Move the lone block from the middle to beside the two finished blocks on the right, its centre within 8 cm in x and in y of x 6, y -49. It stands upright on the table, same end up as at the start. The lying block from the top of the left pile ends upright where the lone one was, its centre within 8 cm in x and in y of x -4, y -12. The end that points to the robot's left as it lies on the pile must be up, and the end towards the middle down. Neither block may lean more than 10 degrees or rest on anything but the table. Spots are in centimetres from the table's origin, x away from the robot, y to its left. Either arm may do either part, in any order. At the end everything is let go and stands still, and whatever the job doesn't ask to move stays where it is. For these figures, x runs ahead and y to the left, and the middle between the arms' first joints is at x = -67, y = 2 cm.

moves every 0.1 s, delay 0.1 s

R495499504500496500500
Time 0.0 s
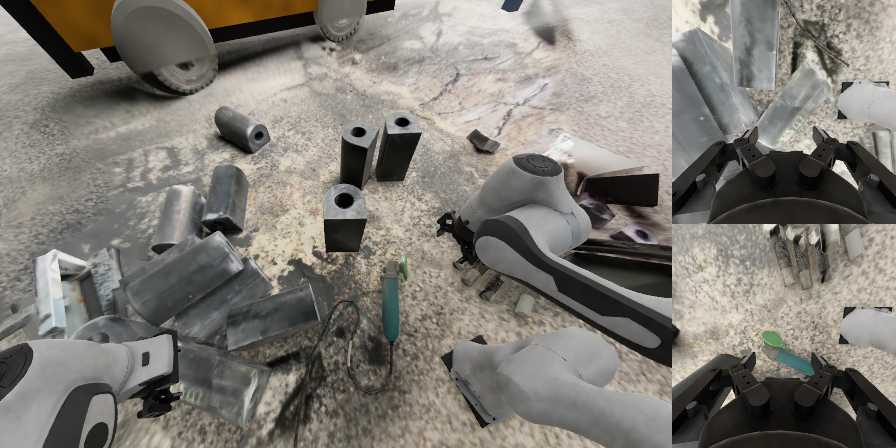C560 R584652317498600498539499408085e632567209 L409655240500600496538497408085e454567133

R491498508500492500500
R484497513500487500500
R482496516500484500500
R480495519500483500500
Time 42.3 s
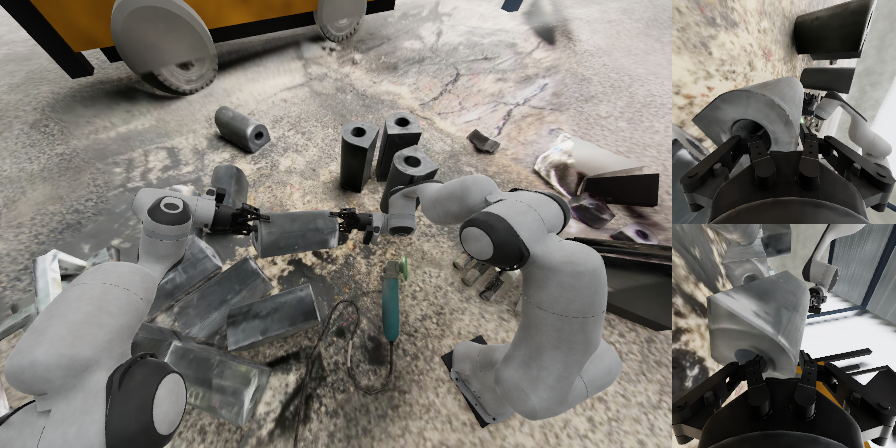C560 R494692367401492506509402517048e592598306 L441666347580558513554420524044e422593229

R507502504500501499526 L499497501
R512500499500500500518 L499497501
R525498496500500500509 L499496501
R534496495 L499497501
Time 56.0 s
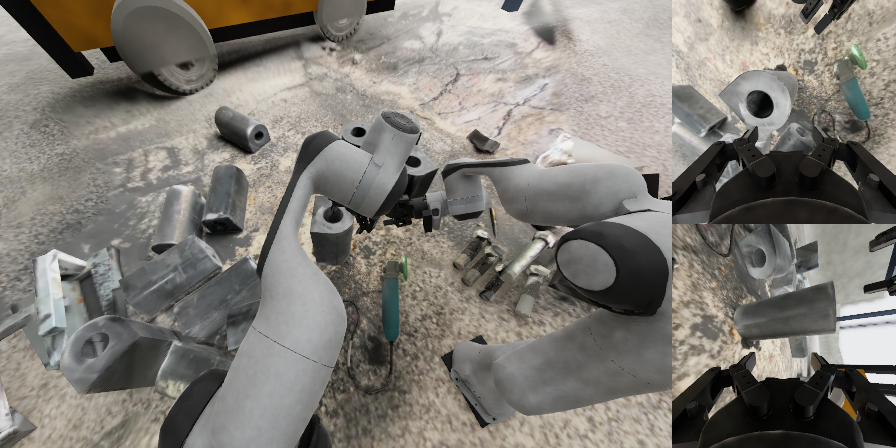C560 R542676361405533499468407519085e609569279 L508638332476597501574519436085e473596225

done
